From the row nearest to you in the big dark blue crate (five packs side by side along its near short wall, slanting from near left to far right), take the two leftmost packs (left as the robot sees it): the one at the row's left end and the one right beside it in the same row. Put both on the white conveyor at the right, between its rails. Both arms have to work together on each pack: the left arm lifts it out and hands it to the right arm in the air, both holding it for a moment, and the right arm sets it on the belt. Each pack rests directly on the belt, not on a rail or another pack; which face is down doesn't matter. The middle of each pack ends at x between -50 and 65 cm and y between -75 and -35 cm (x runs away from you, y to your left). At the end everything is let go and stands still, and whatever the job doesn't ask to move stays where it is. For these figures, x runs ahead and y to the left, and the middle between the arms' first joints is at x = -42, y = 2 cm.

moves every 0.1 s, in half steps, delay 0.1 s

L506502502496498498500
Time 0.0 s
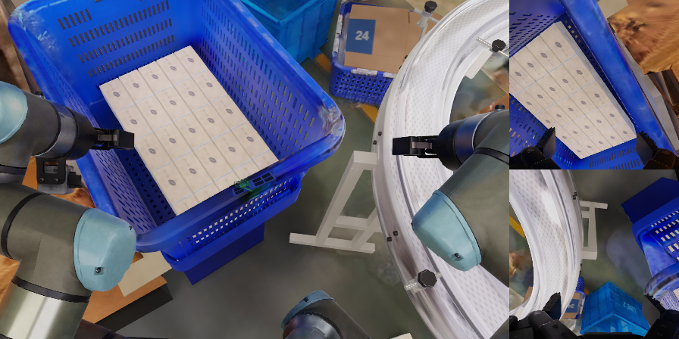C562 R579647337501587549400500503088 L436652344501589545400500503087

L520504509488492495500
L539508520476482491500
L561512529467472488500
L574520536457464486500
L586524536452458490500
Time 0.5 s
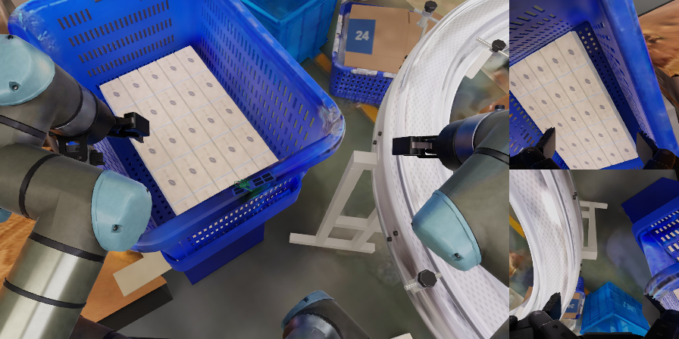C562 R579647337501587549400500503088 L443654347502595530401505490087

L590528535448452493500
L593528531450450499500
L585528526454452504500
L575526522460460508500
L557522515468468508500
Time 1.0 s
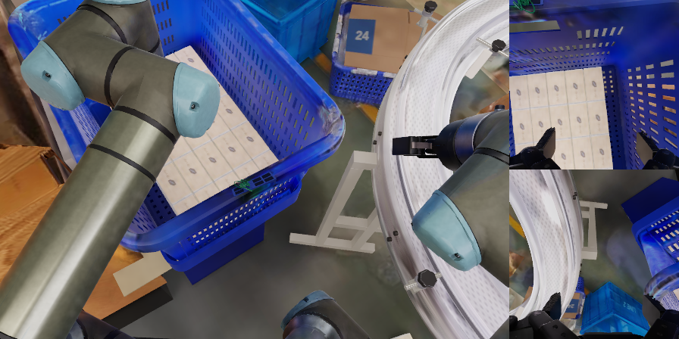C562 R579647337501587549400500503088 L465660355499599489413494451087

L538514510480480507500
L516506505492490504500
L506502502
hold
hold
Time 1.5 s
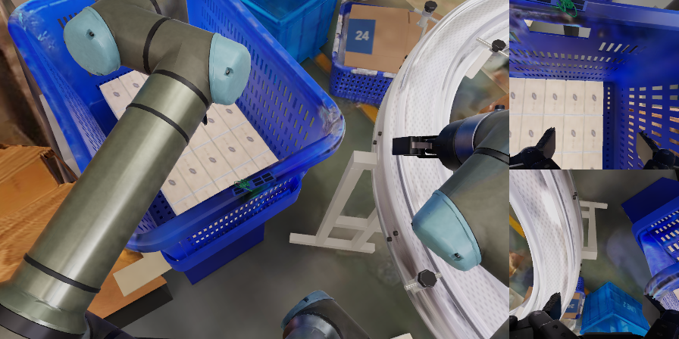C562 R579647337501587549400500503088 L469662356498598480418487444087

hold
L502522502496500498500
L502578506490500496500
L498656506480498493500
L488720493470496491500
L478756469467494488500
L467758440465494486500
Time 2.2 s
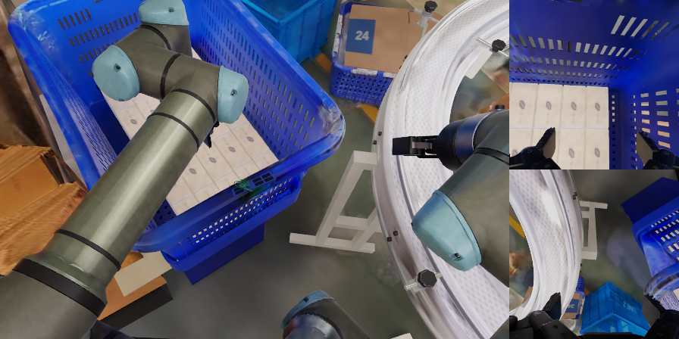C562 R579647337501587549400500503088 L469692356503595467418484445087

L464730420469492484500
L466678418475494487500
L477612439484494491500
L490550469492498496500
L496512492
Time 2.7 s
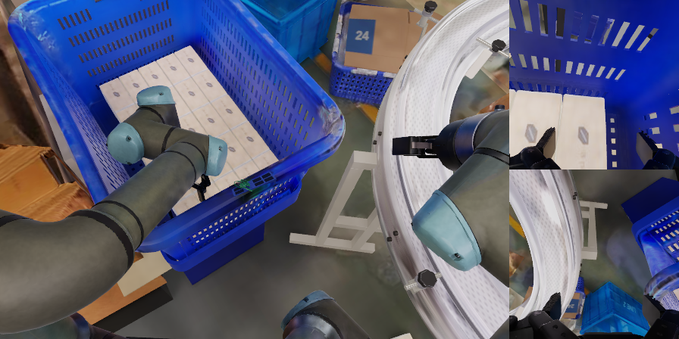C562 R579647337501587549400500503088 L462734340514585450419480444087

hold
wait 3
L500506498
L502512496
L504516494
L504512494
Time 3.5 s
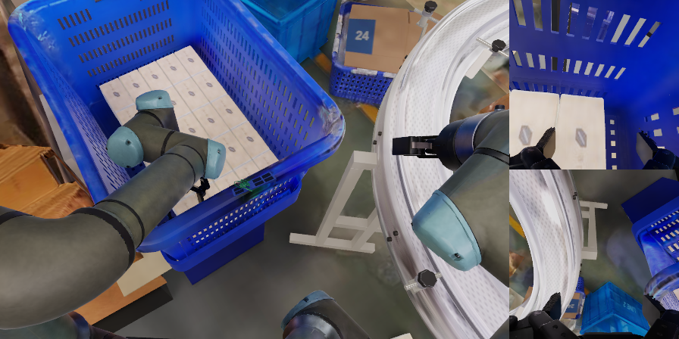C562 R579647337501587549400500503088 L462736339514585449419480445087

L502512496
L502512496
L502512496
L502510496
L502510496
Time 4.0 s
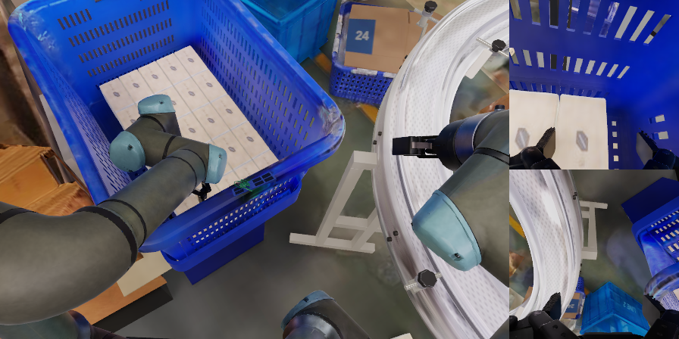C562 R579647337501587549400500503088 L462738339514585449419480445087

L502510498
L502510498
L500508498
L500506498
L502506498
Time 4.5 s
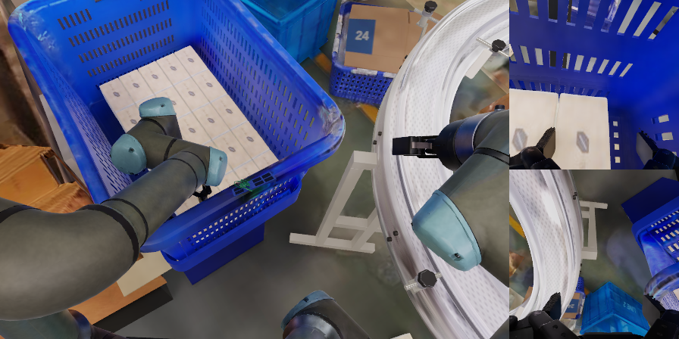C562 R579647337501587549400500503088 L462740338514585449419480445087

L502506500
L502508498
L500506498
L498504498500500500489
L496502498500500500489
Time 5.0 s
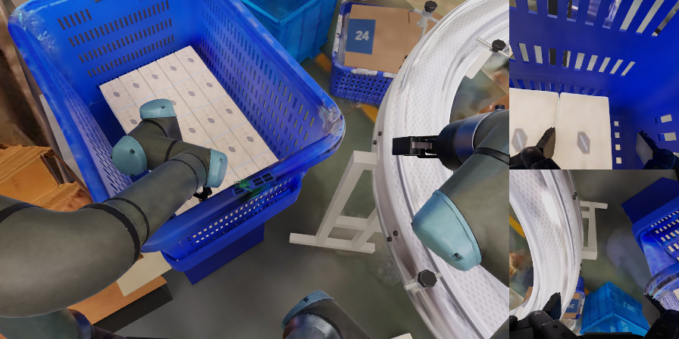C562 R579647337501587549400500503088 L463741338514585449419481445087

L494502500500500500489
L494500498
L494500500
L496498500
hold
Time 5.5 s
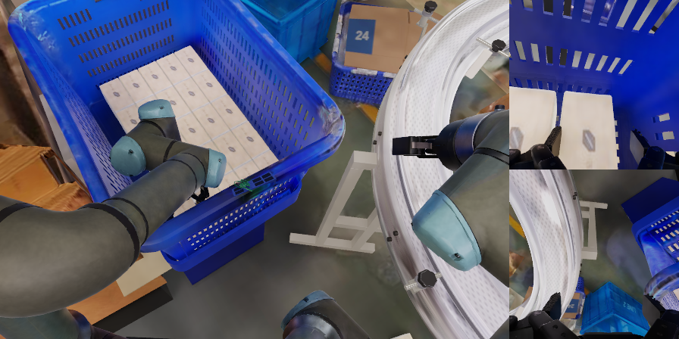C562 R579647337501587549400500503088 L461741338514585449419480445076

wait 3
L498506500
L494512498
L494518496
L494520496
L496522498
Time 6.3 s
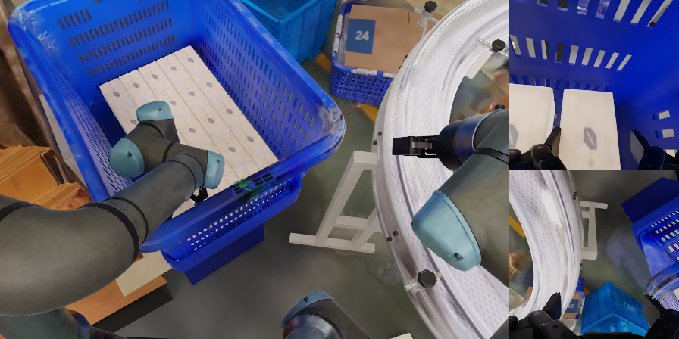C562 R579647337501587549400500503088 L461743338514585450419481444076

L496522498
L498514498500500502460
L498506498500500502460
L500502498500500500460
L500500498500500500475
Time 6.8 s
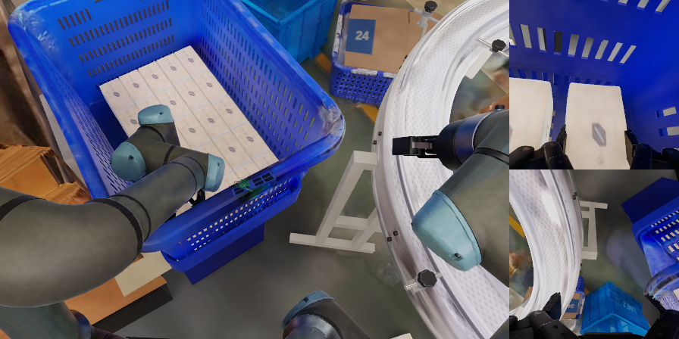C562 R579647337501587549400500503088 L460746338514585450419480444057

L502500498500500500480
L500500498500500500480
L500498498500500500480
hold
hold
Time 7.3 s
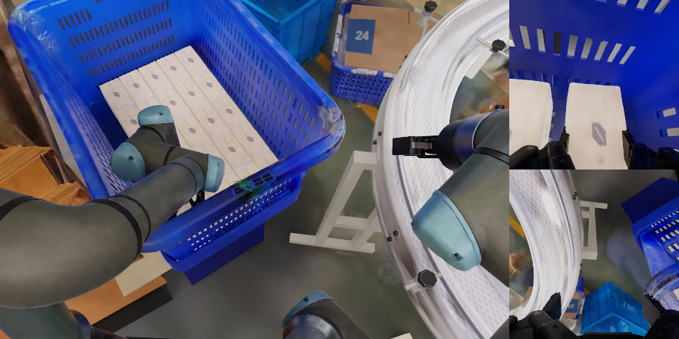C562 R579647337501587549400500503088 L460745338514585450419480444055

hold
L500492500
L502486500
L502478500
L504474500
L504468500
